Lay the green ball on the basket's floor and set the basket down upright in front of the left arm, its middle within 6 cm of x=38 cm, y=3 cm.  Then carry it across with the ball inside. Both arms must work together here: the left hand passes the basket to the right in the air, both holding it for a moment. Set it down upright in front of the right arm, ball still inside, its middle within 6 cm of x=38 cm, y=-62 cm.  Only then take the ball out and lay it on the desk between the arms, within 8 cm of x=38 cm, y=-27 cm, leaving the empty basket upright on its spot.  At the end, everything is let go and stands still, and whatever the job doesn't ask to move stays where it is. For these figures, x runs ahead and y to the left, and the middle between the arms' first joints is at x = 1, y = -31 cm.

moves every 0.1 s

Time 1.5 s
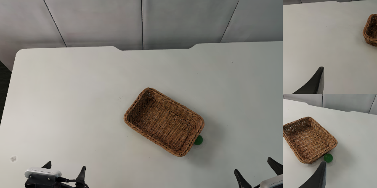C565 R579683274473549583595498532100 L443688276512556582599500485100

R497505504498498499473
R493509509496496498473
R487518517493493495485
R482524524492490493500
R483522523493490494500
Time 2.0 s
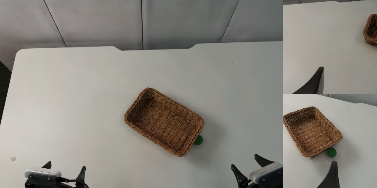C565 R575689279470559575592497539073 L443688276512556582599500485100

R484523525492490494500
R484525526492489494500
R484525525492489494500
R484527525492488494500
R484528526491488494500
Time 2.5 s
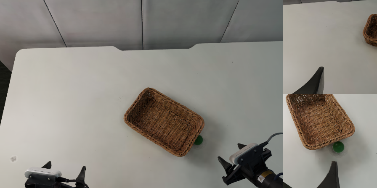C565 R568701289465572561584495554073 L443688276512556582599500485100

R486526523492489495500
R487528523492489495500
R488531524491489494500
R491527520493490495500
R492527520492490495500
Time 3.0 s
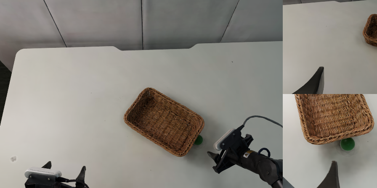C565 R563713297463583543574499567073 L443688276512556582599500485100

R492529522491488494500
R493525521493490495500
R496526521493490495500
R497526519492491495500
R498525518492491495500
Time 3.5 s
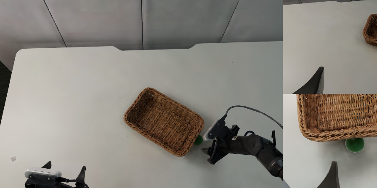C565 R560726303465591524563505577073 L443688276512556582599500485100

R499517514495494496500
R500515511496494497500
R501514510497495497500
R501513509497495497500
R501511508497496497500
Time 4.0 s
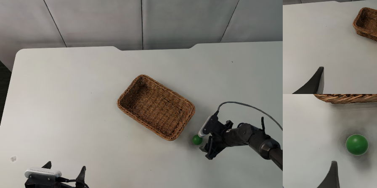C565 R560733306467593514558508581073 L443688276512556582599500485100

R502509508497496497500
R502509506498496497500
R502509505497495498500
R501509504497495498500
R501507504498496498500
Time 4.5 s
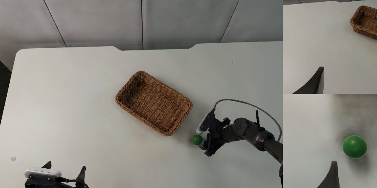C565 R560736309469595510555510583073 L443688276512556582599500485100

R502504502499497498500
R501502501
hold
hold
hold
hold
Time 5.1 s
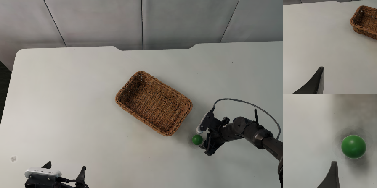C565 R560737310470595509554509584073 L443688276512556582599500485100

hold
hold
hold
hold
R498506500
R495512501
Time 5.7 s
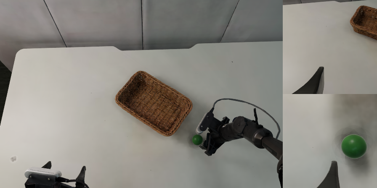C565 R560738309470595507553510584073 L443688276512556582599500485100

R491524503
R486533506
R489527505501500500500
R491523504
R492522504
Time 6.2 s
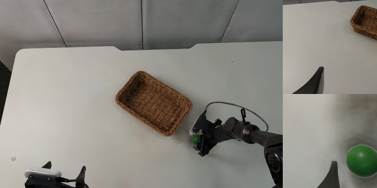C565 R556749310470595506552511585073 L443688276512556582599500485100

R493518503
R495513504
R498506504
R499502503
R500501502
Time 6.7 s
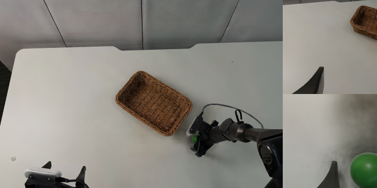C565 R554753311470595506552511584073 L443688276512556582599500485100

R500500502
R500500502501501500460
R501500502501501500460
R501500502501501500471
R501500501501500500485
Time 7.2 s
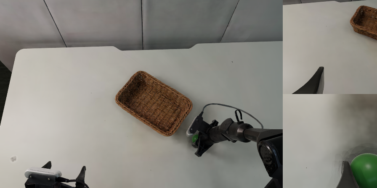C565 R554753312470595507553510584044 L443688276512556582599500485100

R501501500500500500485
R500501499500500500485
R501493499
R501486499
R500469499
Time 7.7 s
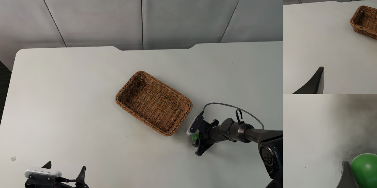C565 R555751312471595508554509584044 L443688276512556582599500485100

R499455499
R499464499
R500480498
R500493498
R499496499
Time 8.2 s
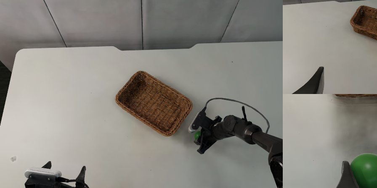C565 R555741312470595508553510584044 L443688276512556582599500485100

R499496500
R499496500
R499498500
R500499500
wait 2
R499493501
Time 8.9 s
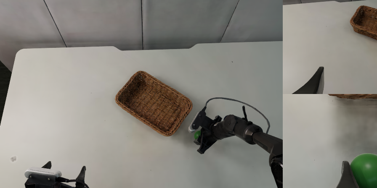C565 R554740312470595507553510584044 L443688276512556582599500485100

R498486503500501500490
R492470507501503499490
R488458511501505499490
R479467517501507498490
R473481522500507498490
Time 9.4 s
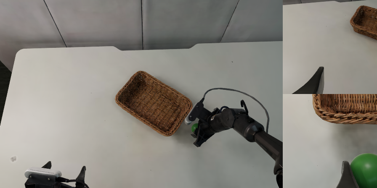C565 R549728316471595510556508582044 L443688276512556582599500485100

R469493525500507498490
R468500527499507498490
R468503528499507498490
R468504528500507498490
R477504520500506499490
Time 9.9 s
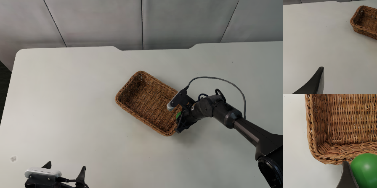C565 R535726328474596513564506577044 L443688276512556582599500485100

R477504520500505499490
R474504523499505498490
R468504527500506498490
R476503519500505499490
R477503519500505499490
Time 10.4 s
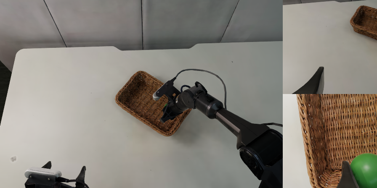C565 R524727337477596515569505573044 L443688276512556582599500485100

R474504522500505498490
R470504526500506498490
R470509526500507498490
R471515525500507498490
R478527519500506498490
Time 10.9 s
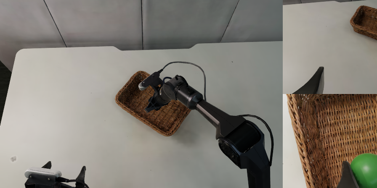C565 R512730347481596518574503567044 L443688276512556582599500485100

R485533513500505498490
R492530508500504499490
R494525507
R495520507
R496518506502501501490
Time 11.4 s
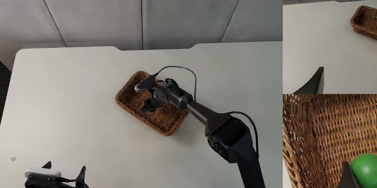C565 R509740349484597517577502564044 L443688276512556582599500485100

R497518504
R498517503
R498515502
R498514501501501500490
R499514501
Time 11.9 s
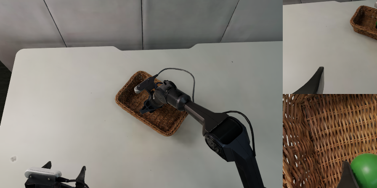C565 R509745350484597518578501563044 L443688276512556582599500485100

R499514501
R499513501
R499510501
R499507501
R499505501501500501519
